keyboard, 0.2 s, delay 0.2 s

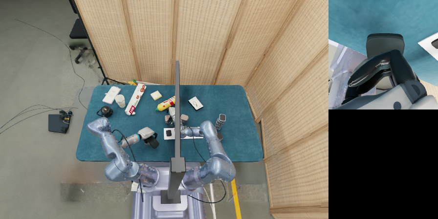R 21 1208 676, -65 76 -4, -7 -1 100, 69, tips -26 87 121, -39 145 132, -35 80 77, -48 80 63, -63 77 56. L -99 1186 462, 41 81 -42, 71 0 70, 46, tips 14 95 112, 33 135 133, 34 76 83, 44 79 65, 61 78 58. Camera 1266, -1 85 53, 100 1 0

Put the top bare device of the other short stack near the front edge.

R> f5 s1 x5 L> x17
